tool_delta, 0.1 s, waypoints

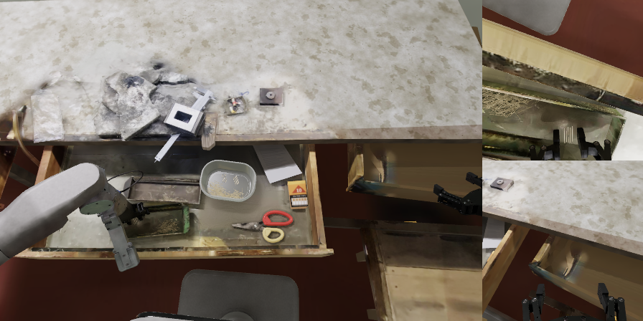R 434 581 201, -26 60 75, 94 -1 33, 70. L -293 826 190, 0 100 0, -92 0 -39, 24. Camera 843, 0 92 40, 100 0 0

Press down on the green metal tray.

L501500506501500501501
